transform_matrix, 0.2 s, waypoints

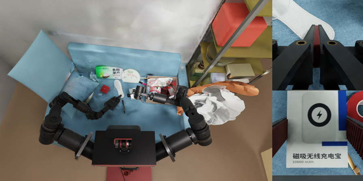R 522 -42 63, 51 9 -85, 20 -98 2, 71. L 510 94 24, 74 -43 -52, -50 -86 0, 0. Camera -178 -43 1491, 46 -1 -89, 0 -100 2
right matrix: 0.834 0.198 0.515 0.522 0.177 -0.980 0.090 -0.042 0.522 0.016 -0.853 0.063; gripper: 0.071
left matrix: 0.447 -0.503 0.740 0.510 -0.263 -0.865 -0.428 0.094 0.855 -0.003 -0.519 0.024; gripper: 0.000

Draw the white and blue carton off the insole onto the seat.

right matrix: 0.847 0.180 0.501 0.436 0.170 -0.983 0.066 -0.059 0.504 0.029 -0.863 0.047; gripper: 0.060
left matrix: 0.460 -0.499 0.735 0.509 -0.266 -0.867 -0.422 0.096 0.847 -0.002 -0.531 0.022
